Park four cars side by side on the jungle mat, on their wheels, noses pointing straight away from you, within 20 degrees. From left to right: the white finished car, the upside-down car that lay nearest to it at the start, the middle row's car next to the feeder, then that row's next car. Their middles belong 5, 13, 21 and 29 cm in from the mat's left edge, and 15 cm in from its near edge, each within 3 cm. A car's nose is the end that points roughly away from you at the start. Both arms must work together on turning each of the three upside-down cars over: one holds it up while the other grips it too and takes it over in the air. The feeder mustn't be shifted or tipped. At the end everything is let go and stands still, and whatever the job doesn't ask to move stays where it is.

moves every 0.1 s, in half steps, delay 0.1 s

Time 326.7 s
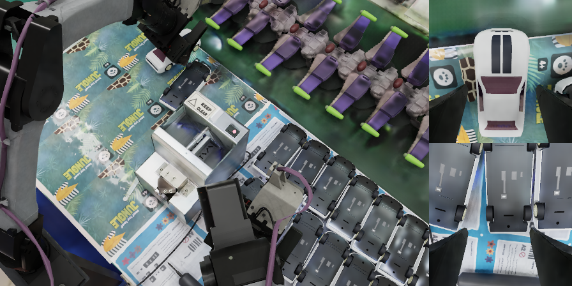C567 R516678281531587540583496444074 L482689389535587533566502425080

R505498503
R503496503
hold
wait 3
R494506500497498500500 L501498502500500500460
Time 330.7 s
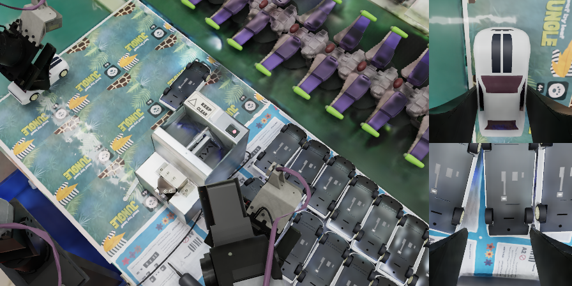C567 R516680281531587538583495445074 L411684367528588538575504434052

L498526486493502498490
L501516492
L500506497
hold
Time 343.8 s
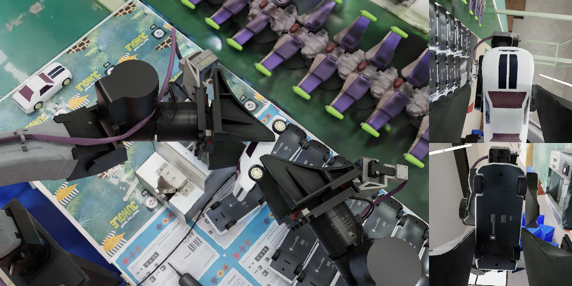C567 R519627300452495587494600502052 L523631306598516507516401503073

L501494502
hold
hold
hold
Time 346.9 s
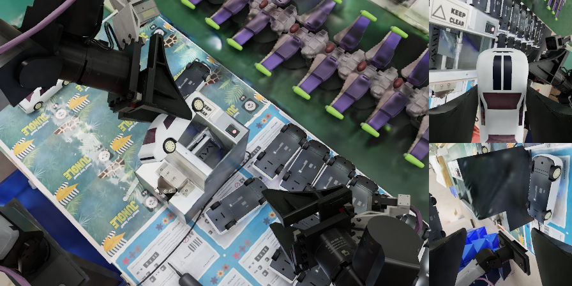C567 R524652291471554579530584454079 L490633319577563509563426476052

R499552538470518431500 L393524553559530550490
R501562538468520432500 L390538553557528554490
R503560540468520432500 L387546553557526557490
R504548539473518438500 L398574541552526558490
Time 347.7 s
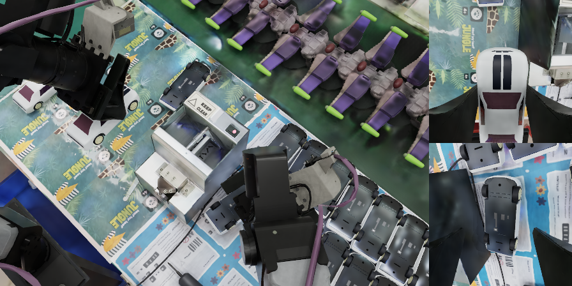C567 R519671299517584551558533426081 L462652331543584533576486437052

R506492513504506486500 L467648481510506531490
R502492509503504492500 L473622484505502522490
R498492507503502495500 L477604486500500516490
R495492507 L482584489499500511490
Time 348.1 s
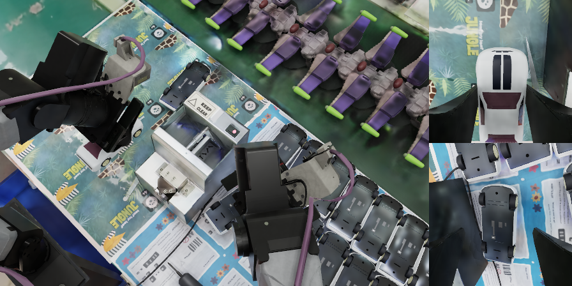C567 R520671300523584550559529424081 L460673330535585539575500434052

R495494504 L484578485495502510490
R495494504 L484568482492502509490
R497498503 L486560483494502508490
L486550483494502508490
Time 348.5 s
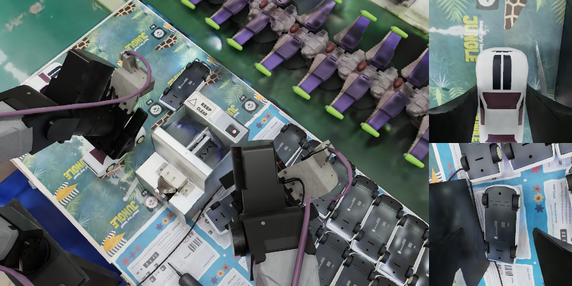C567 R520670301525583551559529424081 L460682331533585540575502434052

L484544482494502508490
L486536481494502508490
L486530481495502507490
L486526481494502505490
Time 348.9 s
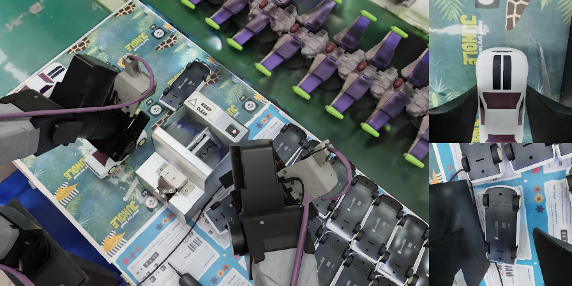C567 R520670301525582551559528424081 L460685331532586540575502434052

L486526481494502505490
L486524481494502505490
L486524481494502505490
L488518486495502504490
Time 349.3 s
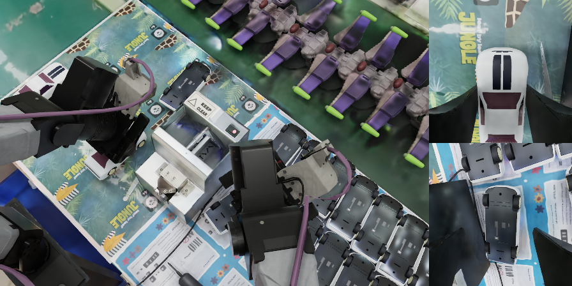C567 R520670301525582551559528424081 L459686330532586539575502434052

L493510492
L496506495
L499504498
hold
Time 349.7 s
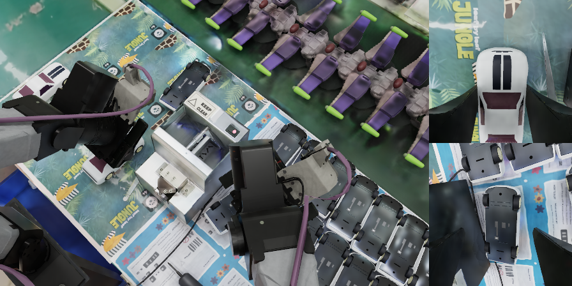C567 R520670301525582551559528424081 L458688329531587537574502433052

hold
hold
R500512503500500497500 L500500500500500500517
R498522504 L500500500500500500517
R500532506500502494500 L500500500500500500513
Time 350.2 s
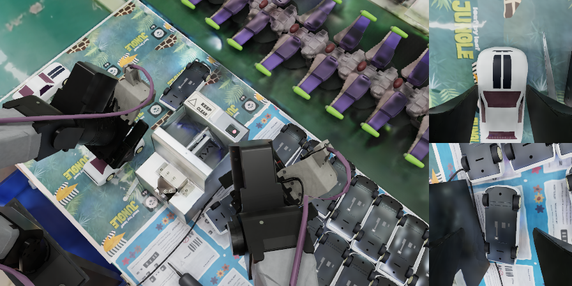C567 R520671301525583550559528424081 L458688329531587537574502433061

R502536509501502492500
R504538505499502493500
R506538500499502493500
R507532499498502494500 L501484502
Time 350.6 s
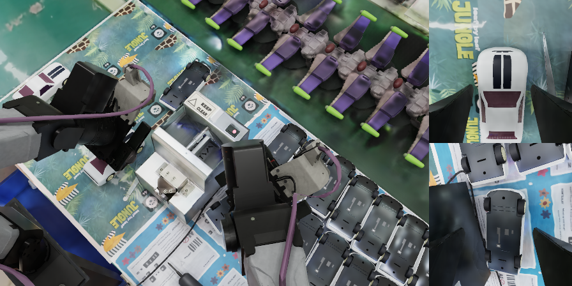C567 R519675303527581551560528425081 L458688329531587537574502433068

R507532496496502493500 L501468504
R508528493496502495500 L506440510
R506520495 L517410525507500496500
R506512495 L522406531512500492500
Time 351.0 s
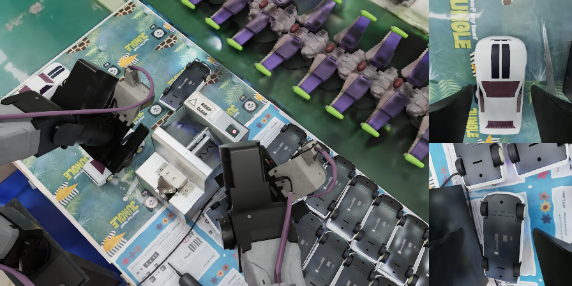C567 R519677303529581550560526424081 L457686327528590533574501433068

R506510495 L519418528512500492500
R505510493 L513444518509500495500
R505510493 L509460513507500496500
R505512493 L508470512506500495500
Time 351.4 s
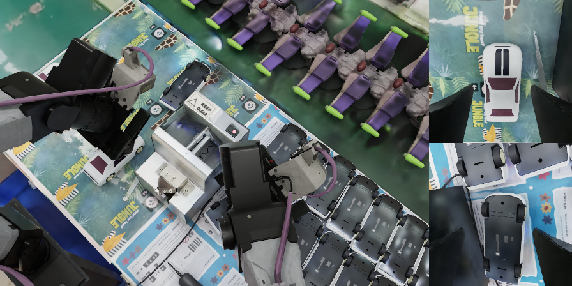C567 R519678304529581551560526424081 L458678329529589535574502433068

R505508493 L508472512506500495500
R502504496 L508470512507500496500
L509472511507500496500
L506476510507500496500
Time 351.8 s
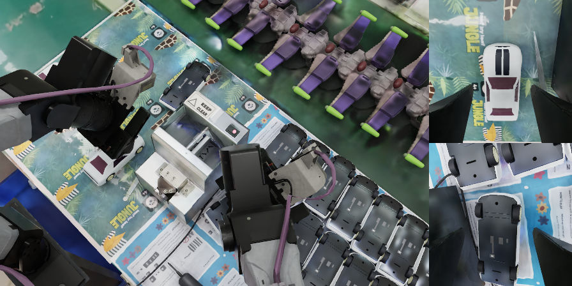C567 R520679303530581550560525424081 L459677330529589535574502433068

L504486505
L501494502
hold
R500496500
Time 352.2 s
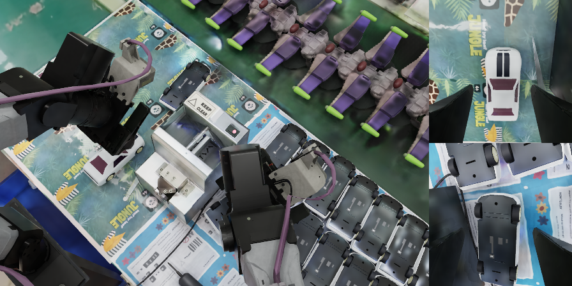C567 R520679303530581550560525424081 L459674331531587537574502433068

R500496500
R500496500
R501496502
R500500500
R499506498499500498500
R497510497
R497514497496500498500
R497520497
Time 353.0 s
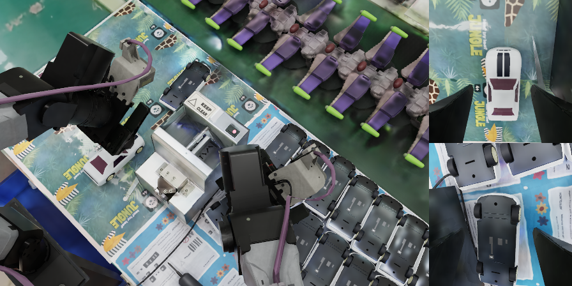C567 R519680303530581550560525424081 L459674331531587538574503433068

R496524495494500500500
R497524497494500500500
R497524497494500500500
R497524497494500500500
R497522497
R497522497
R497516497
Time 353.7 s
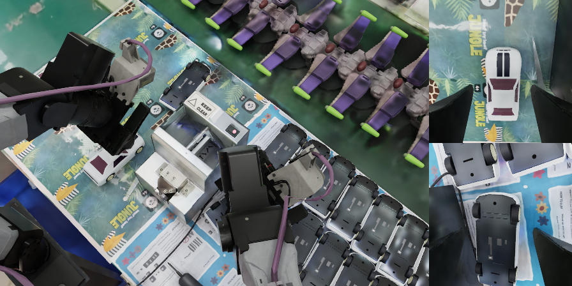C567 R519681302530582549560524423081 L459674331531587538574503433068

R499508498
hold
hold
hold
R500500500500500500460
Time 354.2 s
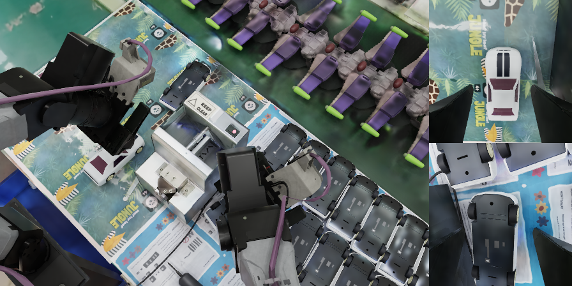C567 R519683302530582548560523423081 L459674331531587538574503433068

R500500500500500500460
R500500500500500500473
R502500499499498498484
R502500499499498498483
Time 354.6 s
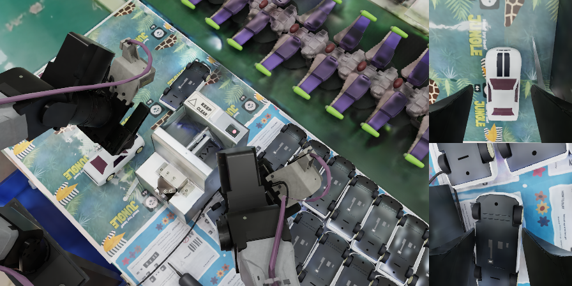C567 R519683302530582548559524423054 L459674331531587538574503433068

R502500499499498498483
R507482496 L497480497496498495500
R513464494499500498490 L495458497493496492500
R516422497508498509490 L505412490486494475500
R517382501520496517490 L515380484479494460500
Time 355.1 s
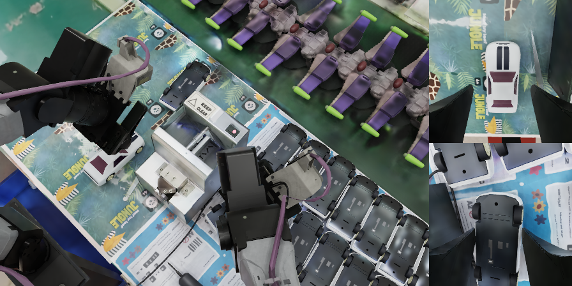C567 R519683301531583546560521423054 L458670330530589535575501434068

R512358508537490534490 L542368472470492444500
R513346512550488546490 L564372464464492433500
R505362512553484555490 L581396454456492430500
R495384504550480558490 L590410449450492427500
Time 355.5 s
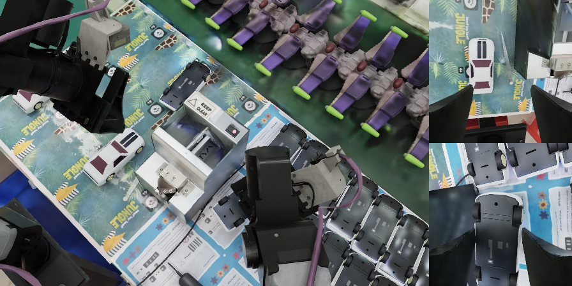C567 R522667302517578560556542429054 L462649327548583527576476439068

R486402499548478559490 L598428442445494426500
R482402497547478560490 L601436439442492426500
R480396496548476562490 L600444438441492429500
R480390496549476563490 L594464425433496434500
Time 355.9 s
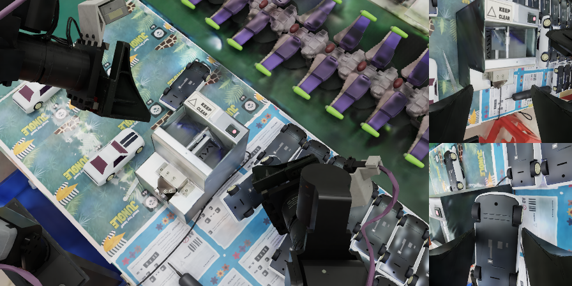C567 R524658305495562578546571447054 L478635322575563518562441449068

R481390493549476563490 L584480425430498444500
R481394487548476565490 L572492430429498451500
R481398484546474563490 L561500437431498459506
R483406483542474561490 L554508443433498465506
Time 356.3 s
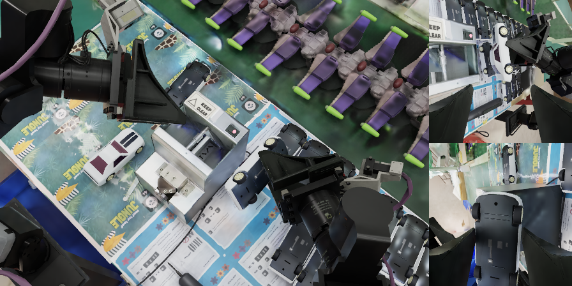C567 R524645307475531592525593475054 L493627315593536510536415461069

R486426483534474558490 L551516448435500471500
R488454484526474557490 L549522455438498474500
R494468487519476552490 L545528466442496479500
R498470489515478548490 L543536479444494485500
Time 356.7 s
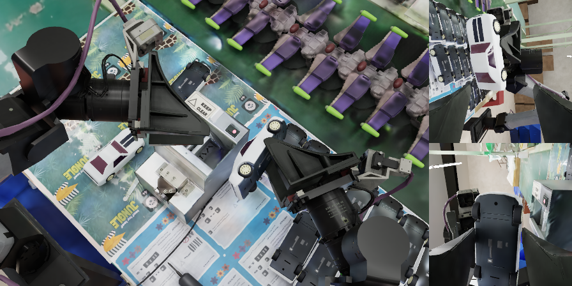C567 R522632308462497592500600504054 L503622307599512502512404476073

R498472489510482536490 L533546493451492495500
R499472490506486529490 L526546499457492500500
R501474492506490519490 L512542505471494504500
R501474492506492510490 L505540506480496507500
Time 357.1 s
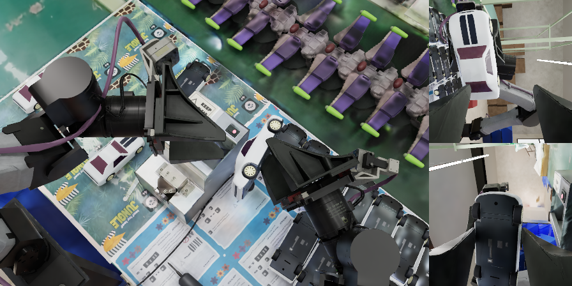C567 R522631307458484589482598509054 L508622304600503502503400493073

R501476492505494506490 L502542506484496509500
R501474492507494502490 L501540504488498508500
R501474492508496501490 L500540503489498509500
R502474493508496501490 L500540503491498508500
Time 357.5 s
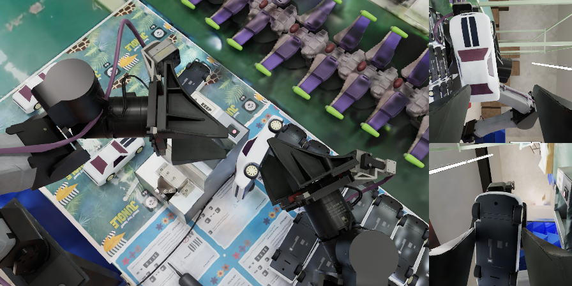C567 R522630307457483589479597509054 L509623304600503503503400497073

R503478495506496500490 L500532503492498507500
R503482497 L501520502495500504500
R504482499 L500508500
R504484499
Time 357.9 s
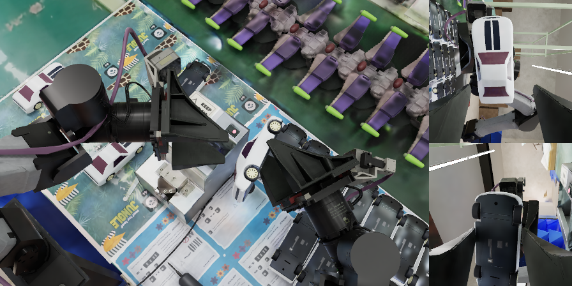C567 R521629307456482588478597509054 L509628305600506503506400501073

R503486500
R502490499
R500492500
R500494500
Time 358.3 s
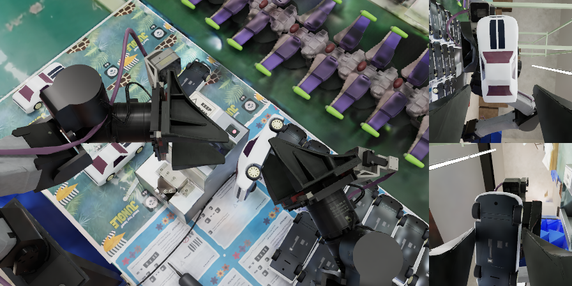C567 R522628307455481587478597510054 L509628305600506503506400501073

R500494500
R500494500
R499496498
R500496497
R499496498
R499496498
R500496497
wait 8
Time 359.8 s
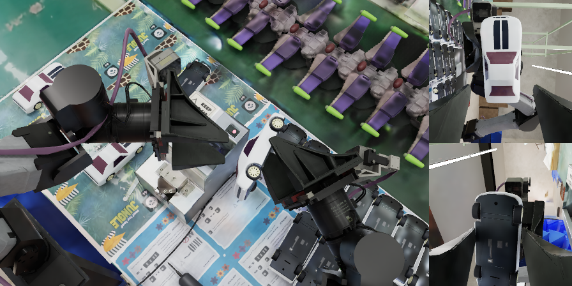C567 R522627307455480587478597511054 L509628305600506503506400501073

hold
L513500491497496500500
L527500485496492501500
L538502480494492500500
L542502488494490500500
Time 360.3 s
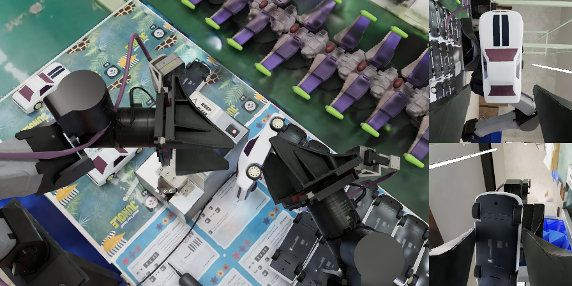C567 R522627307455480587478597511054 L511628302600506502506400501073

L539500496496490501500
L533496498496490501500
L528486502499492498500
L528480502499492496500
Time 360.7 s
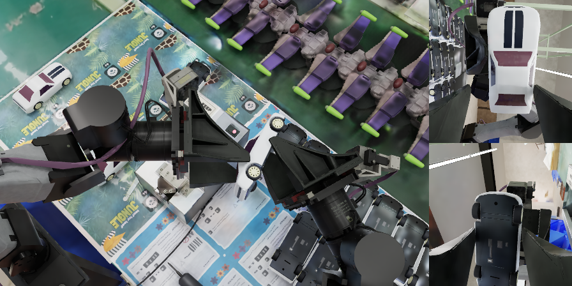C567 R522627306455480587478597511054 L516631299600508504508400503073

R497504500 L522478505502494496500
R496502501 L517478504
R496502501 L512478505
R496502501 L512478505
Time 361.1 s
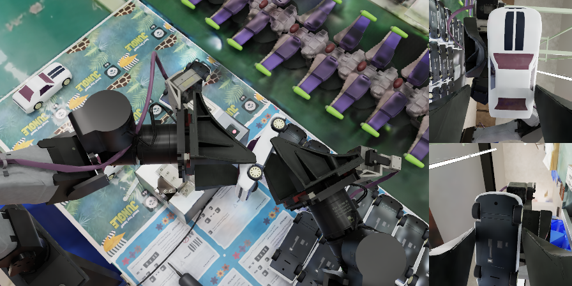C567 R522627306455480587478597511054 L517631298599508506508400504074

R496502501 L511478506
L511478506
L508480503
L504486502
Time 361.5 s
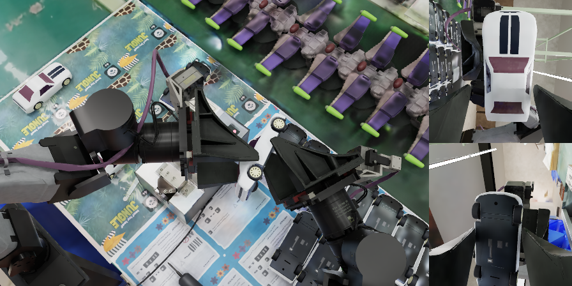C567 R522627306455480587478597511054 L518629299599507507507400503074

L503494500
hold
hold
hold
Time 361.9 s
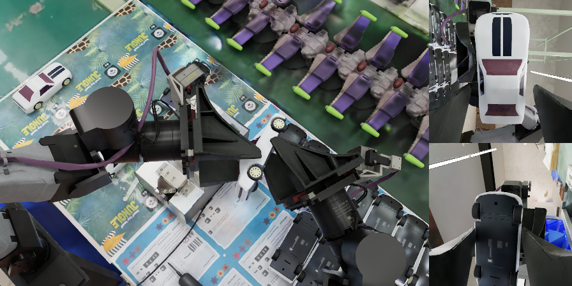C567 R522627306455480587478597511054 L519628299599507507507400503074

hold
L499500498500500500463
L499500498500500500463
L500500500500500500480
L500498500500500500485
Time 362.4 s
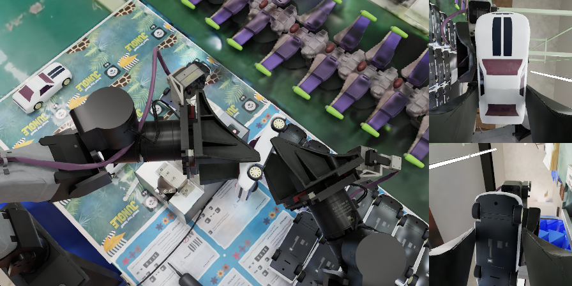C567 R522627306455480587478597511054 L519628299599507507507400503052

L499500498500500500485
L500498500500500500485
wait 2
R500502500500500500521
R500502500500500500521
R500502500500500500516
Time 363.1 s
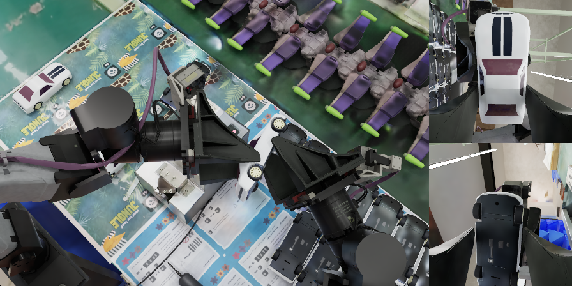C567 R522627306455480587478597511066 L519629299599508507507400503052

L500494500
L500496500
L500496500
R522502492 L488496508504500502490
R544502483500502500500 L478496514505500506490
R565506465503502482500 L454494524513504515490
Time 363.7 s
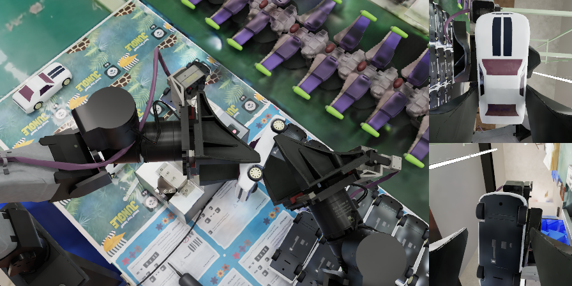C567 R523627306455480587478597511074 L518630299599510507509401504052

R586506450507504462500 L434486533521506519490
R568502444513504439500 L421482534530510522490
R534500444517500419500 L417472526535518520490
R505508451521496411500 L416470522538522520490
